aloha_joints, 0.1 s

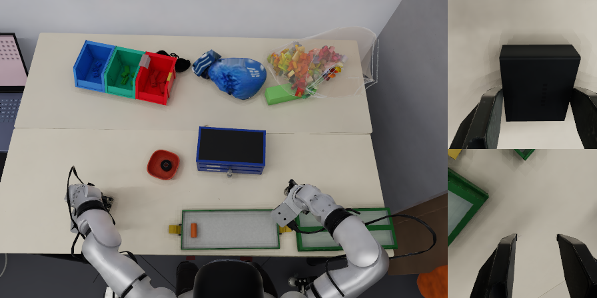R joints -117 -74 130 -8 7 -6 39, 303 -180 84, 26 5 -96, 66 71 22, 30. L joints -85 65 -125 59 97 -40 51, 273 373 20, 9 -2 -100, 21 98 0, 46. Camera 63 20 1018, 37 0 -93, 3 -100 2
[-1.489, 1.127, -2.189, 1.033, 1.695, -0.692, 0.895, 0.56, -2.040, -1.287, 2.272, -0.133, 0.117, -0.112, 0.684, 0.37]

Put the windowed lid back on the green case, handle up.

[-1.489, 1.127, -2.189, 1.034, 1.695, -0.692, 0.896, 0.00, -2.015, -1.395, 2.297, -0.093, 0.168, -0.210, 0.706, 0.36]
